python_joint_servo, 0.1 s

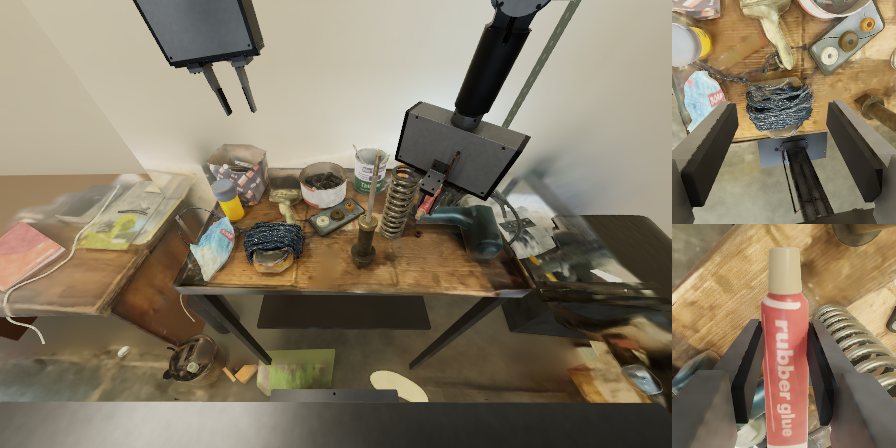R joints 39 73 -15 -91 124 86 -71, 460 -174 201, 6 0 -100, 65 76 4, 18. L joints -42 78 15 -61 -134 99 -47, 605 183 323, 0 -14 -99, -6 -99 14, 43. Torso joints 552. Base. Head 0 48. Camera 144 -2 496, 67 0 -74, 0 -100 0
right.servo_j([0.682, 1.277, -0.266, -1.589, 2.160, 1.509, -1.240])
right.gripper.move(0.018)
left.servo_j([-0.729, 1.363, 0.260, -1.067, -2.332, 1.733, -0.819])
left.gripper.move(0.043)
torso.move(0.552)
base.move(0.000, 0.000, 0.000)
head.move(0.000, 0.838)

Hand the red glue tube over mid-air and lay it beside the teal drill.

right.servo_j([0.659, 1.239, -0.340, -1.714, 2.138, 1.388, -1.033])
right.gripper.move(0.004)
left.gripper.move(0.044)
head.move(0.000, 0.837)
